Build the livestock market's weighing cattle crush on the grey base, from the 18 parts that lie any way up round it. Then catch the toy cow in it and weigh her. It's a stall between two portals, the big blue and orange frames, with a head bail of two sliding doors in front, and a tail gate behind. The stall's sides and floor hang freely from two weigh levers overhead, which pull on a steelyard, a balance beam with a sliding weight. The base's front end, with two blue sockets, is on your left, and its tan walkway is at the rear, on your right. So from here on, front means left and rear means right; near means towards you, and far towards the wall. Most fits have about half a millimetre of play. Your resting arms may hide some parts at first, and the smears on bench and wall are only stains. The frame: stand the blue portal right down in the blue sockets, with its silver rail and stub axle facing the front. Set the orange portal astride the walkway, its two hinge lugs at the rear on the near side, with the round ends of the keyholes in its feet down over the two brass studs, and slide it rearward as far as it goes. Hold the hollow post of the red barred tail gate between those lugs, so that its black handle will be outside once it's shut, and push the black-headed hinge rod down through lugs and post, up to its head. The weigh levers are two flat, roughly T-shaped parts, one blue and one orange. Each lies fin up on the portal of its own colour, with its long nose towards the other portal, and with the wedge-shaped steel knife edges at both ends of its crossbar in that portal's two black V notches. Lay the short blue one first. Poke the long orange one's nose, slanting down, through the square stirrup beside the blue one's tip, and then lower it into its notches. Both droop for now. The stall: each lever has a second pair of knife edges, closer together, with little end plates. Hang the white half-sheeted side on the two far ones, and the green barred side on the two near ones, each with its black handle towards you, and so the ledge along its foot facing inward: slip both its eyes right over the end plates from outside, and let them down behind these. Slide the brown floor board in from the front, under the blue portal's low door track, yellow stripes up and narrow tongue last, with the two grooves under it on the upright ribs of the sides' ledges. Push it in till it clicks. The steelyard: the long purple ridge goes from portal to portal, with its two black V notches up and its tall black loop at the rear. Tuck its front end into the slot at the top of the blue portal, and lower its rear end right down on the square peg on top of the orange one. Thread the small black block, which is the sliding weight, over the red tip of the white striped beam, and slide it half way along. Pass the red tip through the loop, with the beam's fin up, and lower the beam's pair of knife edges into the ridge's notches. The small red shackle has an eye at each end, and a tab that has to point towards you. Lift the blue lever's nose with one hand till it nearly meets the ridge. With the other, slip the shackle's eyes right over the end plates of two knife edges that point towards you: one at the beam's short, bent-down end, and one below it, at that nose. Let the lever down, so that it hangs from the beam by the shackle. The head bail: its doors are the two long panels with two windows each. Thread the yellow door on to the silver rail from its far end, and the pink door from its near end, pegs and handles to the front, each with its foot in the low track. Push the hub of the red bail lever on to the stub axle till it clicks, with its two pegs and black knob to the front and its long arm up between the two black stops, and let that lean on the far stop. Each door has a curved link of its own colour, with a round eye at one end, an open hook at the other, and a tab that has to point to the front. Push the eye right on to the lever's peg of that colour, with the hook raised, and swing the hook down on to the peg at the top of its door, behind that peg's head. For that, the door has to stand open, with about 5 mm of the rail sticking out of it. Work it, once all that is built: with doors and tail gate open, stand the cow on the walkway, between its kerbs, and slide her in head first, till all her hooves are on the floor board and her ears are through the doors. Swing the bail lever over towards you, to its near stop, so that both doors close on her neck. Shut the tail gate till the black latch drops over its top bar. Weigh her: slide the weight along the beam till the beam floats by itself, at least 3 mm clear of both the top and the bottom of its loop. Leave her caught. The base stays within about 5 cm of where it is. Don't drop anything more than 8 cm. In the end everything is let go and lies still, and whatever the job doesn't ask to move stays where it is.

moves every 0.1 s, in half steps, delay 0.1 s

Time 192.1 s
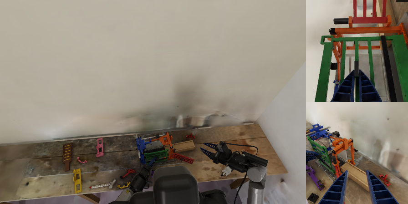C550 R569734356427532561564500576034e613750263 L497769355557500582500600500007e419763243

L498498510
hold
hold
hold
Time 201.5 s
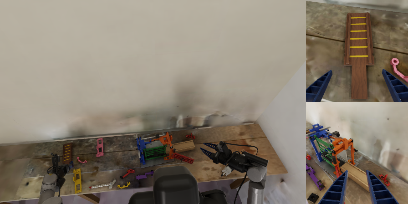C550 R569734356427532561564500576034e613750263 L328794355478571567595501530093e384708269

L494530536
L495522528
L497516520
L496508510
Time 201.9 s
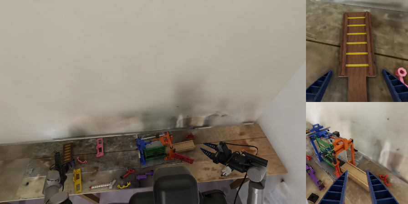C550 R569734356427532561564500576034e613750263 L327799361479571568596500530093e386717276

L500504502
hold
hold
hold
L500500500500500500460
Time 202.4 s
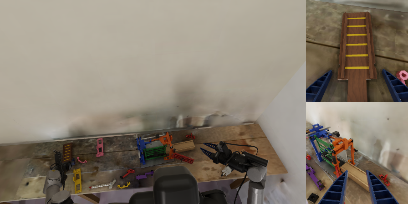C550 R569734356427532561564500576034e613750263 L327800362479571568596500530093e386719277

L500500500500500500460
L500500500500500500460
L500500500500500500460
L500500500500500500460
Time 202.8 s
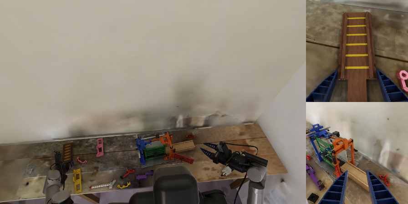C550 R569734356427532561564500576034e613750263 L327800362479571568596500530070e386718277

L500500500500500500460
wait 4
L500482500
L500464500
L508458496500508498490
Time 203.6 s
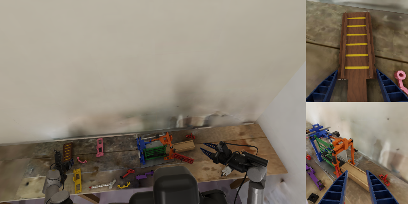C550 R569734356427532561564500576034e613750263 L327798362479571568596500530070e386717277

L524462495498516494490
L552456493499528490490
L575448492499540488490
L597450489499550486490
